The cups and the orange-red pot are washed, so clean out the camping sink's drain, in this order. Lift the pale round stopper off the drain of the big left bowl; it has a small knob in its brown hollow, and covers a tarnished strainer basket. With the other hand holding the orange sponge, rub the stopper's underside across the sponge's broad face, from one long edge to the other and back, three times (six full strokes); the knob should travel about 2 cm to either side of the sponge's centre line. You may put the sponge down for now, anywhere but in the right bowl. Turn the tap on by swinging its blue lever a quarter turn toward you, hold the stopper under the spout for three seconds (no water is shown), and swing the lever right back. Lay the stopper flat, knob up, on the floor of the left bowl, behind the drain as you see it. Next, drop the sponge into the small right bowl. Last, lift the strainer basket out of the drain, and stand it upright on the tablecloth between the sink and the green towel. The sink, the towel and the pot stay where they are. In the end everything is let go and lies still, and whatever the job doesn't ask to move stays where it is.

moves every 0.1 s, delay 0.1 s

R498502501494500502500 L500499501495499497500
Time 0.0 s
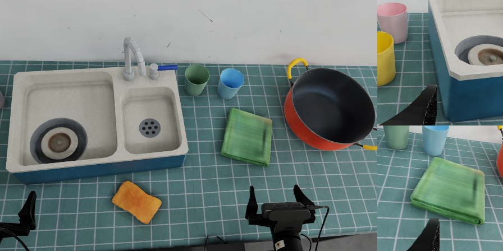C563 R577676302504538592598482503100 L425677291510530595599497490100

R497504502489499503500 L500498501490497495500
R490504506484496504500 L500497503484496492500
R483502508482493505500 L501496504481495491500
R475502511482489504494 L503496506480494489500
R470501512483486504494 L504495507479493488500
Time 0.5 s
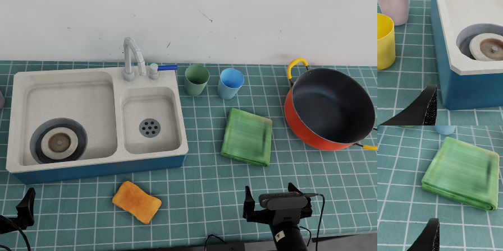C563 R572679303497557582598487513098 L425675293509547588599488496100

R464502511484484502500 L505496510479492488460
R461501510486483501500 L506496512479491489460
R458502508487482500500 L506497515479491490460
R457503506487482499500 L505497516479491492460
R470502504492487499500 L503499511486494495473
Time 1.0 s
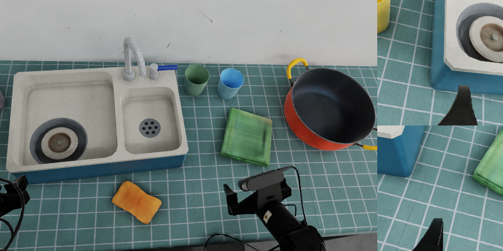C563 R555680306477572565592495538095 L427673298509568572596473513037

R470502502493487498500 L505500512486494495489
R465504500492486498500 L507501515484493494500
R468503500493487498500 L507501514486494494500
R466503498494487497500 L509502516486494495500
R463504496494486497500 L510503517485493495500
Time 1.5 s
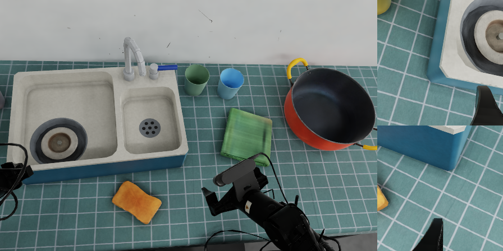C563 R544681305469578554584497554095 L428672303508579561593471525027

R466504496494487497500 L509503516486493495500
R465504494495487497500 L510505518486493496500
R462505491495486496500 L511508519485492497500
R462506489495486497500 L512507519486492497500
R463506487495487496500 L512509520486492498500
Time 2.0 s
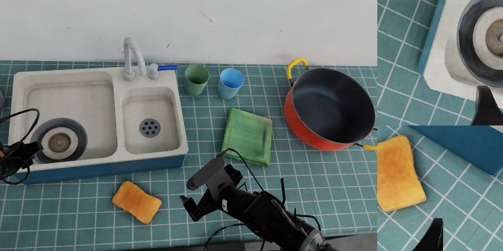C563 R529684302463584540572498570095 L431674312507589545588473539027

R462508485496486496500 L512510520486492499500
R462507484496486496500 L512511520486492499500
R475505489498491497500 L508508513490495499500
R479504490498492498500 L507510512491495500500
R481504490498493498500 L508511512491495501500
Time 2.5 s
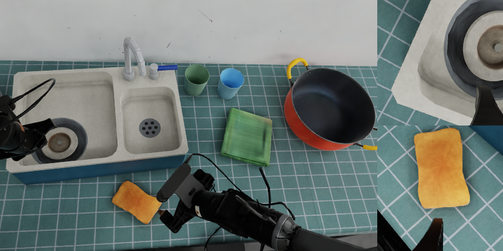C563 R515687295461588528558500581095 L435678321506595531582478552027

R480504489498493498500 L508511512491495501500
R482504490499493498500 L508510510492495501500
R486504492499495498500 L506508508493496501500
R489503494499496498500 L504506505494497501500
R491502496499497499500 L503506504495498501500
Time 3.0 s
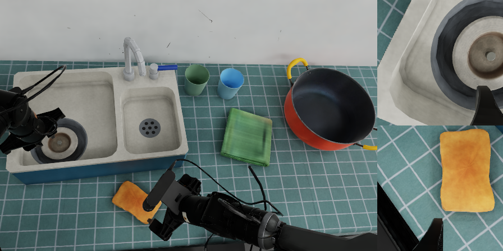C563 R509689291461589523551500586095 L437681326504597523578483560027

R492501496500497499500 L503506503495498501500
R492502495500497498500 L504506504495498501500
R491502495499497499500 L504506504495498501500
R492502496499497499500 L504506504496499501500
R495501497 L503504501497499501500
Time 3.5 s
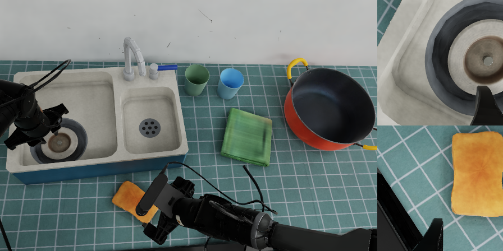C563 R506689289461589522548500588095 L438683329503598519577485563027

R497501498 L502503499
R498500499 L502501498
L501501498
L501501498
L500502499
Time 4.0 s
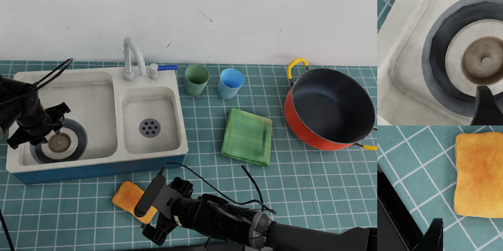C563 R505689289461590521547500588095 L439683329503598518576486563027

L500501499
hold
hold
hold
hold
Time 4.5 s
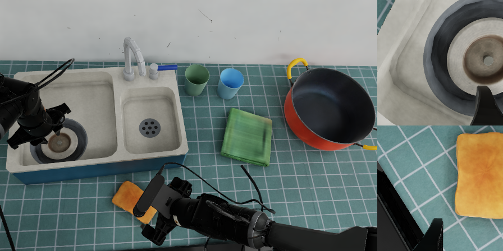C563 R505690289461590520547500588095 L439684329502599517576488563027

R499507501502501505500
R497513502504501510500
R496520503505502515500
R495523505506502518500
R495523506506502518500 L501507502498500500500
R494522507507502517500 L501513504496500501500
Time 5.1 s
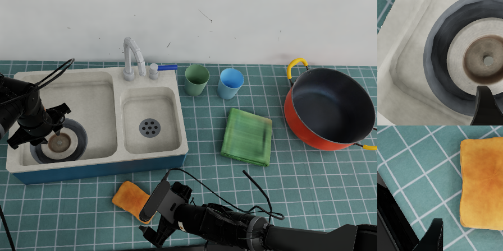C563 R504697289447581525547504588095 L439684329502599516576488563027

R494520508509502514500 L502525506492500502500
R495518509509502512500 L502530507491500502500
R497512507508502509500 L502526505492500501500
R497511506507501507500 L501523503495500501500
R497512504506500505500 L501519502
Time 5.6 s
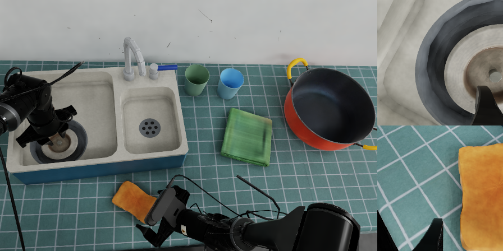C563 R501705291437571532548504587095 L439694331500600506577496564027

R498512504506500504500 L501517502
R498510502505500503500 L501516501
R499507502504500502500 L501513501500500500500
R500506501503500502500 L500511500
R501506501 L500510500
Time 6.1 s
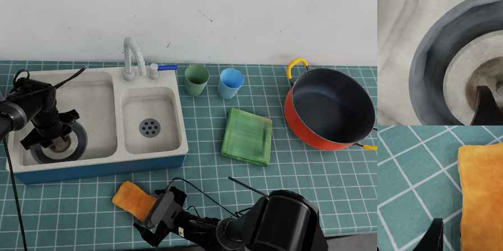C563 R499710293435567536548500588095 L440700331500600503577498564027

R500506501 L500510500
R501507501 L500511500
R500506501 L500510499
R500502501 L500507499
L500504499
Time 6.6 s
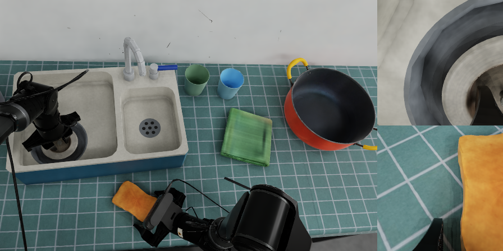C563 R499713293435567536548499588095 L440702331500600503577498564027

R499497500 L500503500
R499497500 L500503500
R499497500 L500502500
R500498500 L500502499
L500502500
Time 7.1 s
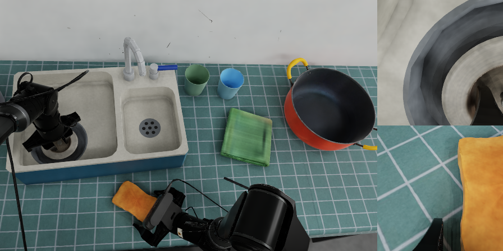C563 R499713293434565537548499588095 L440702332500600504577498564027

L500502500
R502501499 L500502499
R502501499
hold
hold
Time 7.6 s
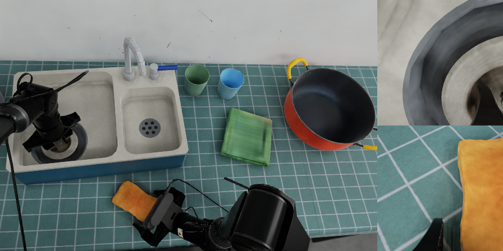C563 R499713293434565537548499588095 L440703332500600504577497564026

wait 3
R500500500500500499460 L500501500499500500474
R500500500500500499460 L500501500500500500474
R500500500500500499460 L499502498499500500488
R500500500500501500460 L499502498499500500490
R500500500500501500460 L499502498499500500490
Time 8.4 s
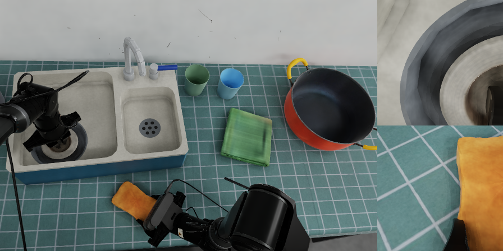C563 R499713293434565537548499588066 L440702332500600505577497564011

R500500500500500500460 L499501498499500500490
R500500501500500500460 L499501498
R501491500 L499493498
R502482499499500500490 L499485498
R503466498498501501490 L500469498501500498490
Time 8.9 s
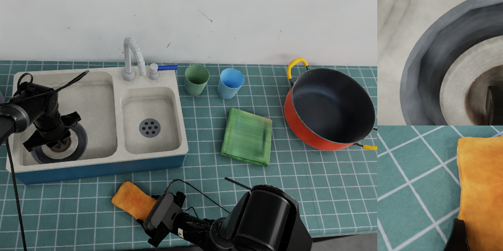C563 R499712293434566536548500588066 L440702332500600505577497564011

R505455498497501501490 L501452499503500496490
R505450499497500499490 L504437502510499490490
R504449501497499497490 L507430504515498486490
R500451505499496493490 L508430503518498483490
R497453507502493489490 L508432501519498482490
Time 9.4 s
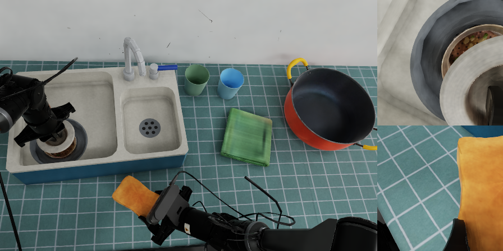C563 R501691292435569533548503587059 L441685332510598516575482564011

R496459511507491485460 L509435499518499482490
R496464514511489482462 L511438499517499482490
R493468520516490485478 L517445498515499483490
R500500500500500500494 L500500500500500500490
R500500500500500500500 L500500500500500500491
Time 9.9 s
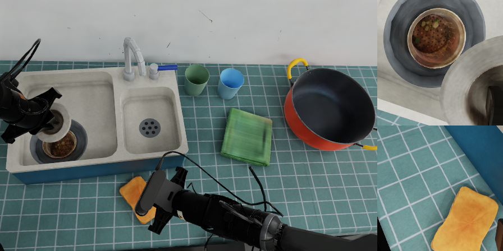C563 R499679297444576534537485592000 L444668330527591532567459561011

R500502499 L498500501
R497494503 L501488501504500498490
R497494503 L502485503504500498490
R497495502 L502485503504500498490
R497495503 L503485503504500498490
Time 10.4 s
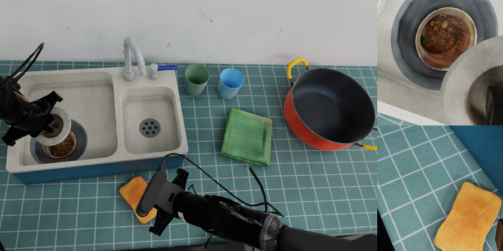C563 R500681295445577532538489592000 L443672330524593528569464563011

R498501500502499503540 L503485503504500498490
R500508497501498505540 L503487502504500498490
R501515494497503509540 L502490501503500499491
R503519493492507510540 L501495500
R503518494489512511540
